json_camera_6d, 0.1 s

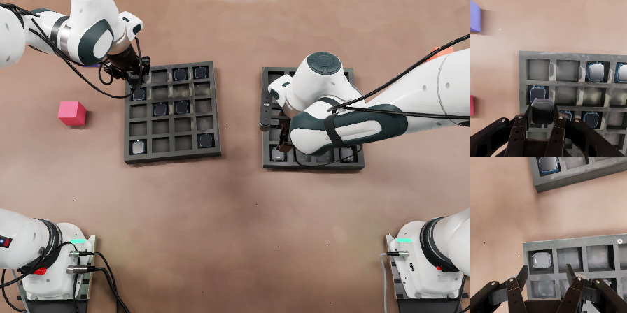R 135 -56 1003, -14 39 91, 8 -91 40, 68. L -314 -243 1060, 5 35 94, 99 -13 0, 38. Camera 1028, -1 -34 -94
{"right": {"position": [0.135, -0.056, 1.003], "rotation": [-0.986, -0.134, -0.099, 0.083, -0.911, 0.405], "gripper": 0.068}, "left": {"position": [-0.314, -0.243, 1.060], "rotation": [-0.125, -0.928, 0.351, 0.991, -0.133, 0.000], "gripper": 0.038}}

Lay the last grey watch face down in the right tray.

{"right": {"position": [0.151, -0.108, 0.973], "rotation": [-0.899, -0.325, -0.294, 0.146, -0.854, 0.500], "gripper": 0.068}, "left": {"position": [-0.264, -0.263, 1.002], "rotation": [-0.158, -0.869, 0.469, 0.940, -0.277, -0.198], "gripper": 0.000}}
